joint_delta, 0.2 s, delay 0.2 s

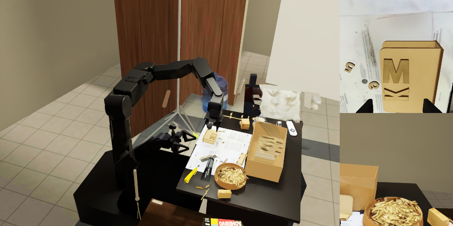R joints -7 10 -5 -128 -3 -3 35, 547 -267 165, 98 -9 20, -10 -99 8, 99. L joints 102 -6 -114 63 100 -41 -73, 616 -12 88, 0 2 -100, -100 8 0, 42. Torso joints 140. Base. Camera 851 -1503 1220, -26 78 -56, 95 32 0

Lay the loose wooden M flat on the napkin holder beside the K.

L526500503500537486485501 B500500500
